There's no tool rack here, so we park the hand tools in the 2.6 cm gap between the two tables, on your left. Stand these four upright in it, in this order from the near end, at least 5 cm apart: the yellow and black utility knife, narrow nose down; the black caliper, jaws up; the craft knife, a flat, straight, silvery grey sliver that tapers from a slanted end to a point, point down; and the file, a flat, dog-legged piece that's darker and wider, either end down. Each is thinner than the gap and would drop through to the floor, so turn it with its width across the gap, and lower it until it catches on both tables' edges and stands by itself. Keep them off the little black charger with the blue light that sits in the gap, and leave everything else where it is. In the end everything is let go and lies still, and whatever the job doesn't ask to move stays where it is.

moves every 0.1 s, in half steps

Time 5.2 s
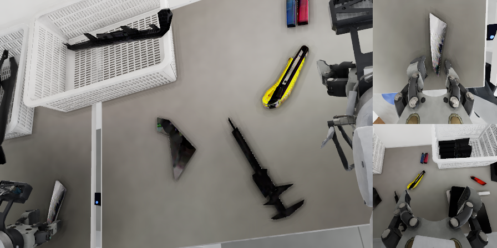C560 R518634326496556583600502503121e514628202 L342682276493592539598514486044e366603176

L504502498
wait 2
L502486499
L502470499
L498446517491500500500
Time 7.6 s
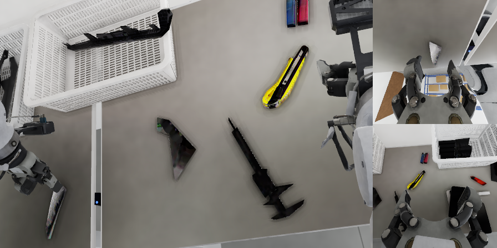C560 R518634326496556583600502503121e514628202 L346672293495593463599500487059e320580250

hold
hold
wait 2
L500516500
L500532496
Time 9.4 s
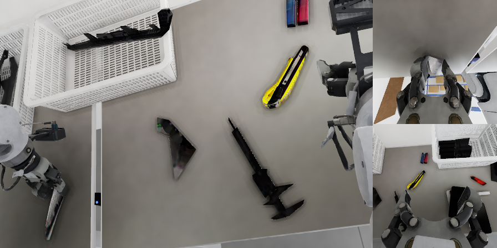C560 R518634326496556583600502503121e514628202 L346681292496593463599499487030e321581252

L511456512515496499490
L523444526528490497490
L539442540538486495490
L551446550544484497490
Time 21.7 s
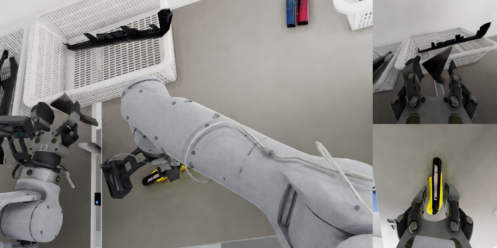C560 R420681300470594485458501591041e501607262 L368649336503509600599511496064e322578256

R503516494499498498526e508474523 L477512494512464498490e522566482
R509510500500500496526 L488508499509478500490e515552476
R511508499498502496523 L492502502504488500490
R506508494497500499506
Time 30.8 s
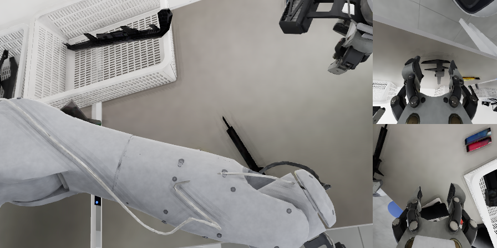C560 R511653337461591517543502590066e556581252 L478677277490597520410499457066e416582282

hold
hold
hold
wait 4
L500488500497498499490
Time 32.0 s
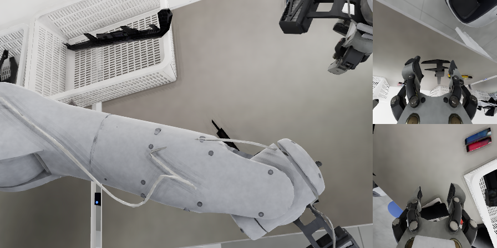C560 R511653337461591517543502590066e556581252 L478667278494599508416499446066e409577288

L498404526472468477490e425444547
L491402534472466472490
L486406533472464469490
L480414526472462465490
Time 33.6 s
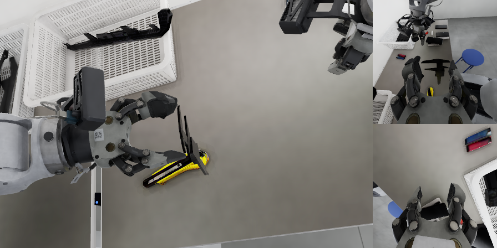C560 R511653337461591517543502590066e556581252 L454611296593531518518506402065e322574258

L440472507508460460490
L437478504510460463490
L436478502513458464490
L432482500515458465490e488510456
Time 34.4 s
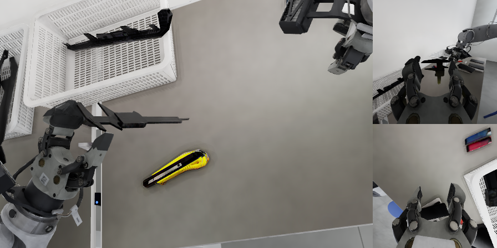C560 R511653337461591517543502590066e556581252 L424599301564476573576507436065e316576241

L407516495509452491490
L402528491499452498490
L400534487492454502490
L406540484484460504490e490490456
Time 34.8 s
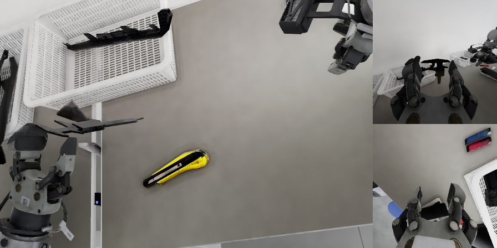C560 R511653337461591517543502590066e556581252 L403605300535476591594505465065e315577235

L412544483479466507490e488482456
L422542485476470506490
L433538486478476505490
L432540484475476504490
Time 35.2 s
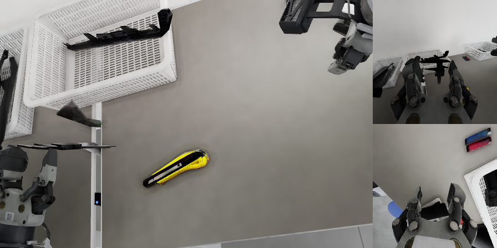C560 R511653337461591517543502590066e556581252 L389612298518490598598505482065e313573229

L425546483471472504490
L423546482474468502490e502488410
L422544485476466501490e511500385
L428530488487470500490
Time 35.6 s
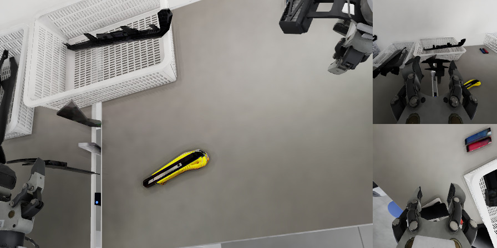C560 R511653337461591517543502590066e556581252 L373622295496510599600504504065e314571213

L453512493498480501490
L483504498503490501490e513516461
L495502498e509510475
hold
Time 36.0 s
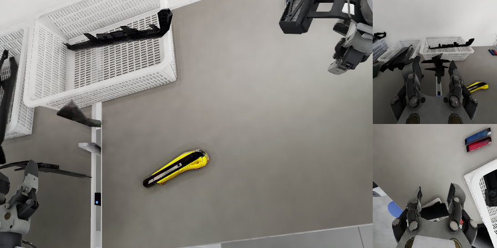C560 R511653337461591517543502590066e556581252 L369623295489510599599504510065e316573206

hold
hold
L496514502496500502490
L494526501495500503490
L495556507494500501490
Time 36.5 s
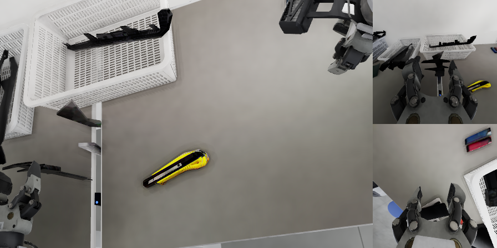C560 R511653337461591517543502590066e556581252 L369627295489512599599506510065e316575205

L498580513493500499490e526554477
L500592516493498499490e535564472
L497592515493498499490
L498592517493500499490
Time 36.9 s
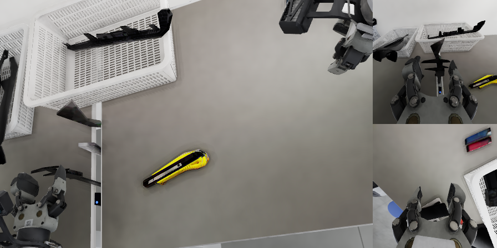C560 R511653337461591517543502590066e556581252 L368646298489518598599505510065e322585202

L498590517494500501490e539558488
L499566512e536546483
L497544506497498499490
L498520505
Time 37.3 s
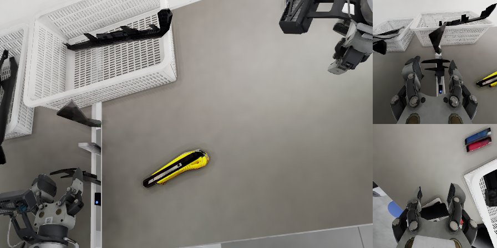C560 R511653337461591517543502590066e556581252 L368658300489521597599506510065e327593201

L501506502
hold
hold
L503518501498498501490
L503534501498496501490
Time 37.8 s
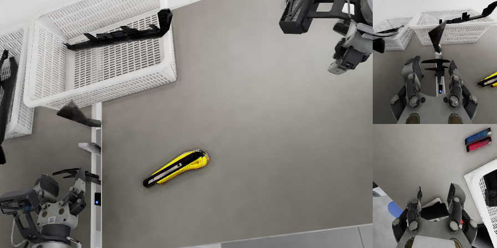C560 R511653337461591517543502590066e556581252 L368660300488521597599506510065e329595201

L502546504497496499490
L499552507
L499538507e527524490
L499522503e522516486
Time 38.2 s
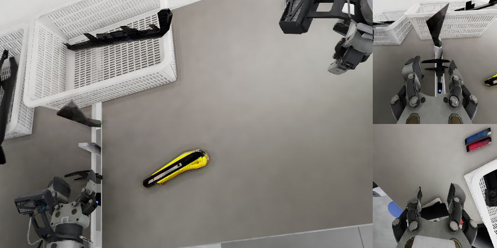C560 R511653337461591517543502590066e556581252 L368669301488522597599505511065e334600200

L498510501498498501524
L497506499498500501524
L500502500500500500521
L500500500500500500505
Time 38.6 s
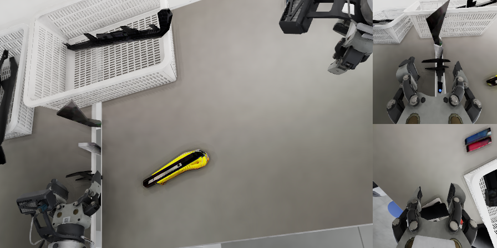C560 R511653337461591517543502590066e556581252 L368670301487523596599506512087e335601199

hold
hold
L501496486
L503492471
L519486458490510498500
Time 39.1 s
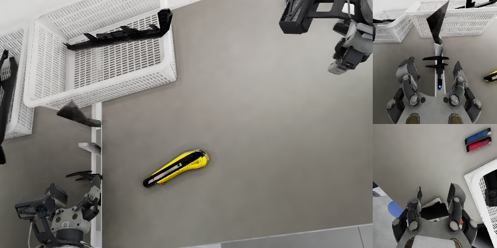C560 R511653337461591517543502590066e556581252 L369669298488524596599506511087e333598198

L532478454480520497500
L560490464469534496500
L582506475461540496500e449450536
L588510492462544500483e458464549
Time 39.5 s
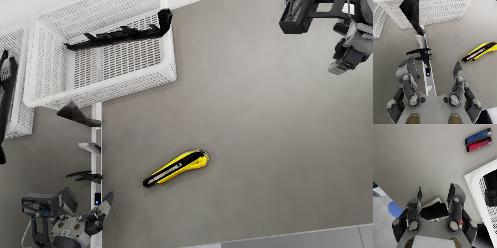C560 R511653337461591517543502590066e556581252 L382669291511547588599503486085e323588204

L582510502463544504483
L574508515465546507488
L572506521466546509500
L564502527471546513500
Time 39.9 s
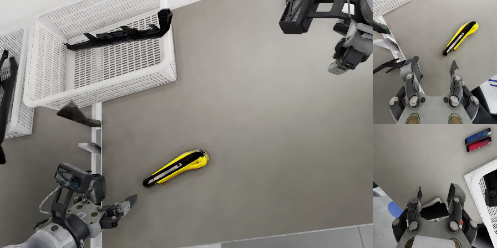C560 R511653337461591517543502590066e556581252 L397673291533570563589500454071e318585218

L562500531473548517500
L556498533473548521500
L554496537476546524500
L551494536478546527500
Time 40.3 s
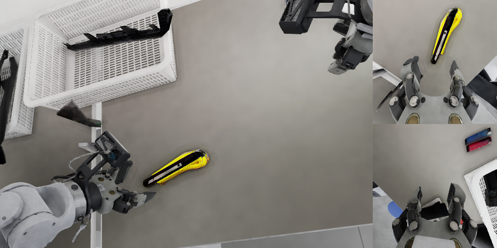C560 R511653337461591517543502590066e556581252 L408675294537587532567499426071e322591232

L551494532479548529500
L553496531484544529500
L553500528487542527500
L545504521492530518500
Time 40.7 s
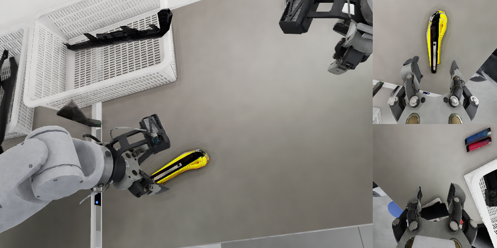C560 R511653337461591517543502590066e556581252 L417675298524596511541500409071e334602248

L532506517497516511500
L514506506497506506500
L505502502
hold
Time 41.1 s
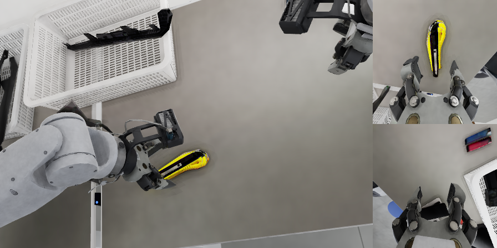C560 R511653337461591517543502590066e556581252 L420676300521597509537500407071e339604252

hold
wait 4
L516506505
L531510511502502499500
L532520513
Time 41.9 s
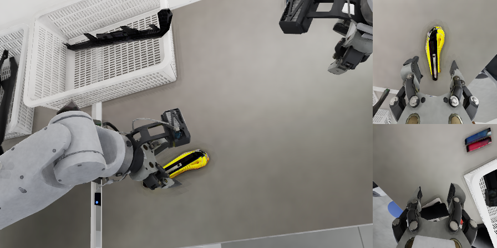C560 R511653337461591517543502590066e556581252 L423678301521597508537500407071e342606253

L524532512
L513528507
L505518502
L501508502502502499460e496492509
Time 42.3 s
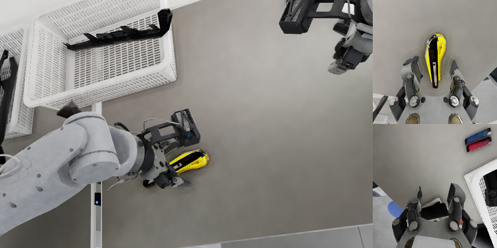C560 R511653337461591517543502590066e556581252 L426682302522597509536500407065e345608254

L500506500500502500460e494492510
L496502502500500500460
L498500501500498500460
L498500501500500500460
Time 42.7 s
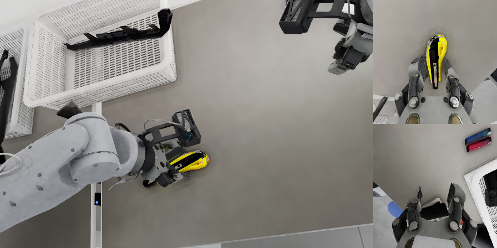C560 R511653337461591517543502590066e556581252 L426683302522597509536500407041e344607255

L498500501500500500460
L498488501
L496476500502498499490
L486460499509488486490
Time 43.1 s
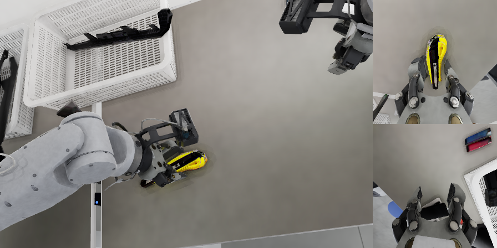C560 R511653337461591517543502590066e556581252 L425679302523597510538501407041e342605254

L472452494512478476490
L457454487517470468490
L457452487521464464490
L450458479524464465490
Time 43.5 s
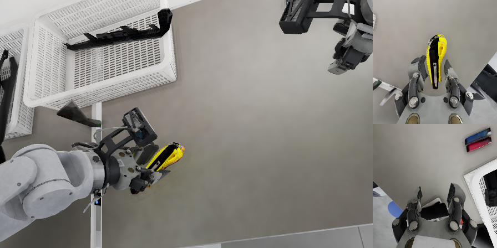C560 R511653337461591517543502590066e556581252 L418669301541585532559502419041e327596240

L451462476525464466490
L452470469527466470490
L453474466529466473490
L450478461529466478490
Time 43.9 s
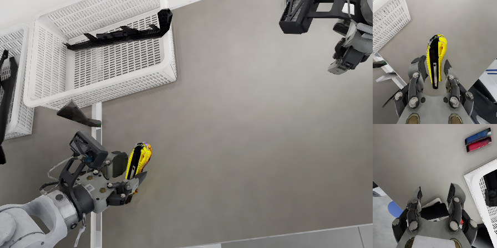C560 R511653337461591517543502590066e556581252 L409661298546564561579503438041e317584226

L451480458529468478490
L450484457533468480490
L445488457534464482490
L446490454534464484490
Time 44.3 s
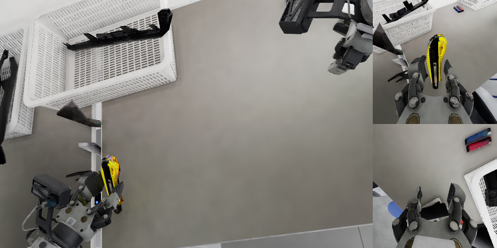C560 R511653337461591517543502590066e556581252 L399656292536538585592503460041e318583214

L443492453535464486490
L442496451537466489490e556538393
L440498451538464491490e572542392
L436502448540464495490
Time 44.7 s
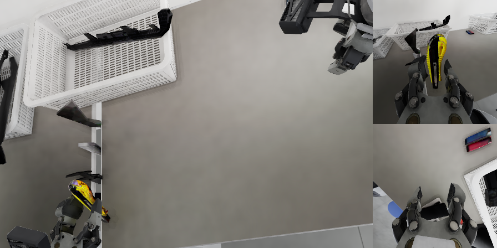C560 R511653337461591517543502590066e556581252 L387653283515508598599503484041e329591195

L438506447541464496490
L445514452538468498490
L450518457536470499490
L464514474526478502490e586542470
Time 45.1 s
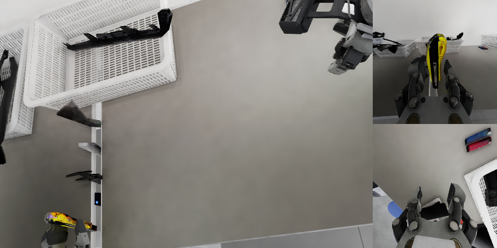C560 R511653337461591517543502590066e556581252 L377654273495481598600503506040e345600185

L477512487515484503490e571528476
L486504496508490502490
L496502500
hold
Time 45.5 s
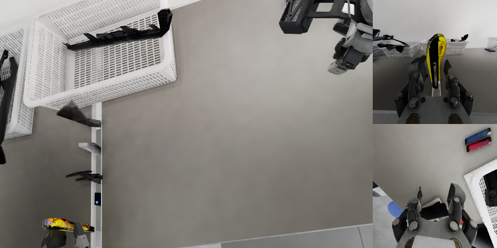C560 R511653337461591517543502590066e556581252 L374656272489477597599503512040e353604183

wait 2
L498512501503502496490
L498528501502504495490
L498544501
L501548502e549530508
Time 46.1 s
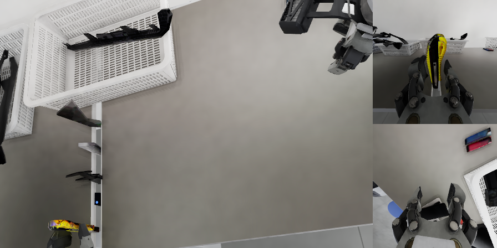C560 R511653337461591517543502590066e556581252 L374661272491476597600501509040e356607185

L501536502e550522501
L494522501
L496510502500498500524
L500504500500500500525
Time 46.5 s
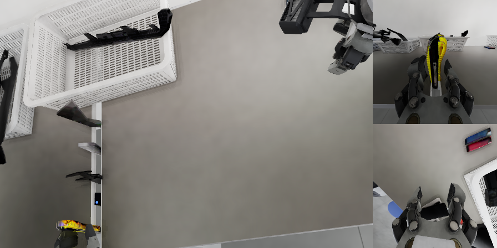C560 R511653337461591517543502590066e556581252 L374665272490476597599501510041e362609185

L500502500500500500522e515500494
L500502500500500500506e514500492
L497502499
hold
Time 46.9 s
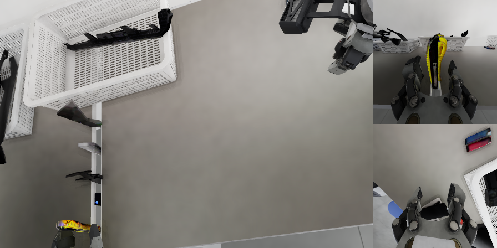C560 R511653337461591517543502590066e556581252 L374666273490476597599501510063e363610185

hold
hold
hold
hold
hold
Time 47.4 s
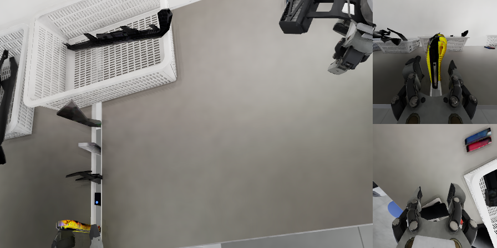C560 R511653337461591517543502590066e556581252 L374666272490476597599501510063e363609184

hold
L500500487
L502500474
L506488452
L507474437e519466451
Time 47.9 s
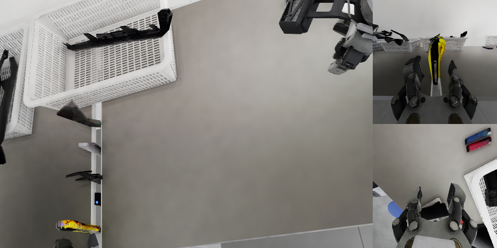C560 R511653337461591517543502590066e556581252 L375664266491476597600501510063e364607182

L507474444e524466451
L497478461
L498486483
L502496495
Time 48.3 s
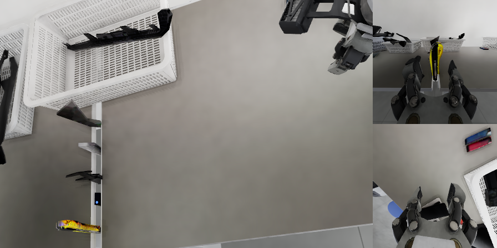C560 R511653337461591517543502590066e556581252 L375660259490476597599501510063e367603175

hold
hold
hold
hold
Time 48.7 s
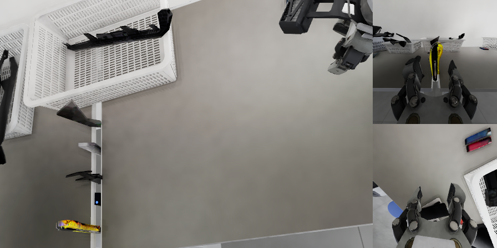C560 R511653337461591517543502590066e556581252 L375660260490476597599501510063e367603175

hold
hold
hold
hold
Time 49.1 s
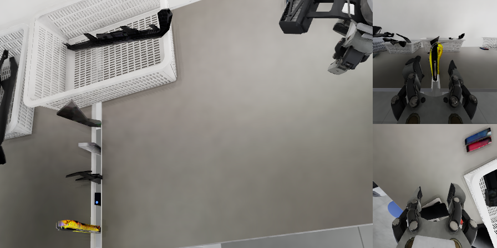C560 R511653337461591517543502590066e556581252 L375660260490476597599501510063e367603175

hold
hold
hold
hold
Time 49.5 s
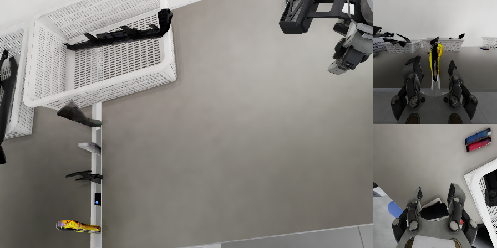C560 R511653337461591517543502590066e556581252 L375660260490476597599501510063e367603175

done
